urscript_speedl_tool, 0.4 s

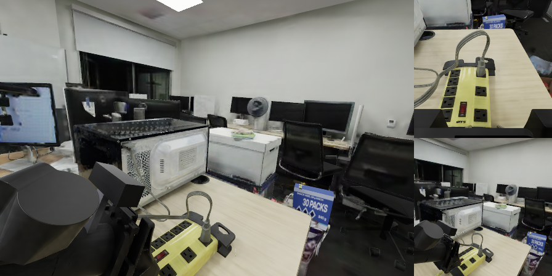R -84 275 232, 59 45 68, 76 -1 -65, 35. Camera 377, 1 22 97, 100 -6 0

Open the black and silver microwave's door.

speedl(in_tool([0.104, -0.161, -0.175, 0.02, 0.02, -0.01]), a=5)
rq_move(142)
